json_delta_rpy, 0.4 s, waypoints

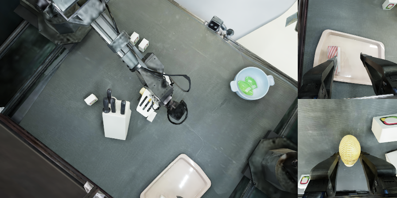R 56 -52 19, 0 -21 -98, 100 -1 0, 34. L 299 231 86, -10 -63 -77, -98 -6 18, 50. Camera 159 27 763, -12 -8 -99, -58 81 0

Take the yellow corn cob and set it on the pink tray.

{"right": {"position": {"x": 0.3, "y": -2.6, "z": 5.7}, "rotation": {"roll": -1.3, "pitch": -0.2, "yaw": 0.0}, "grip": 0.39}, "left": {"position": {"x": -24.3, "y": -35.7, "z": 22.3}, "rotation": {"roll": 9.5, "pitch": 6.1, "yaw": 0.5}, "grip": 0.82}}
